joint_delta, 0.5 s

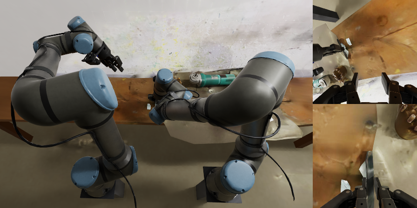R joints -39 -109 -121 -30 88 49, 455 21 21, 17 9 -98, 2 -100 -9, 19. L joints -70 -100 -97 -84 66 -135, 550 247 204, -6 -42 -90, 38 83 -41, 51. Camera -134 1 953, 52 3 -85, 3 -100 -1

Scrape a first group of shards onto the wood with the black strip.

R516492518486492531486 L500500500500500500499
